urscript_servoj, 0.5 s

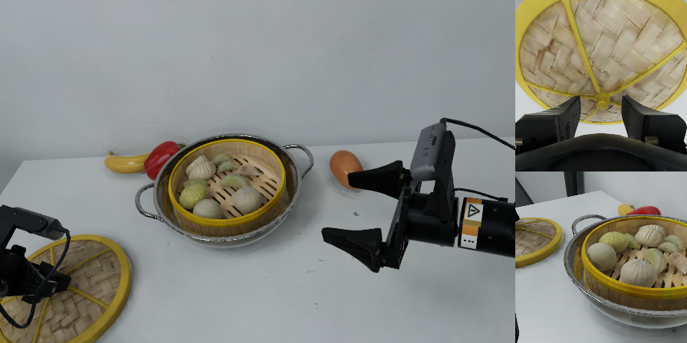R joints 6 92 -34 -70 -58 35, 315 -83 183, 43 87 -25, 89 -45 -1, 98. L joints 30 91 -39 -47 34 88, 295 369 59, 41 -17 -90, 35 94 -2, 45. Camera 9 7 551, 72 5 -70, 1 -100 -7
servoj([0.1125, 1.6094, -0.5981, -1.2261, -1.0175, 0.6093]) # right
rq_move(4) # right
servoj([0.5283, 1.5835, -0.6748, -0.8225, 0.5942, 1.5387]) # left
rq_move(140) # left

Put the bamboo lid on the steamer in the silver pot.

servoj([0.5260, 1.6004, -0.6506, -0.8643, 0.5463, 1.5853]) # left
rq_move(141) # left
